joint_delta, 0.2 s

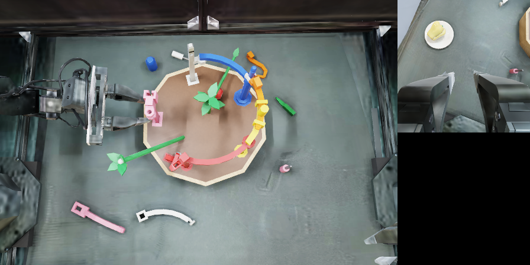R joints 16 -49 45 3 62 -5, -74 -259 223, -19 47 -87, 93 37 0, 24. L joints 53 8 56 64 -62 -22, 180 118 122, -3 -97 -24, 100 -4 3, 30. Camera 2 5 718, 22 1 -98, -1 -100 -1

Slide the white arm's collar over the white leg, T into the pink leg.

R596485434447586598501 L543471521541484483501
